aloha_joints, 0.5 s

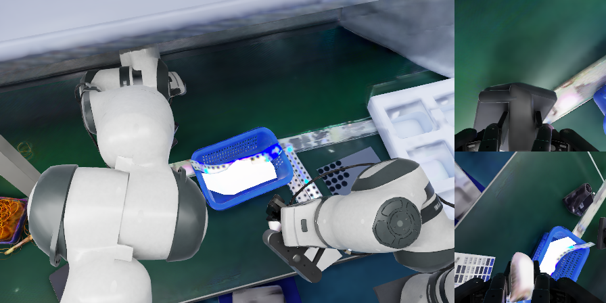R joints -83 41 131 -165 -73 141 -20, 253 -36 225, 37 25 -89, 71 54 45, 28. L joints -39 42 25 -94 -19 120 32, 605 173 84, -18 6 -98, -62 -78 7, 37. Camera 37 141 1045, 44 -13 -89, -29 -96 0
[-0.674, 0.725, 0.440, -1.639, -0.326, 2.092, 0.554, 0.41, -1.447, 0.722, 2.279, -2.887, -1.278, 2.467, -0.349, 0.31]

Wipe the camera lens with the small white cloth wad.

[-0.675, 0.863, 0.338, -1.403, -0.201, 2.046, 0.653, 0.00, -1.426, 0.739, 2.259, -2.885, -1.288, 2.446, -0.347, 0.00]
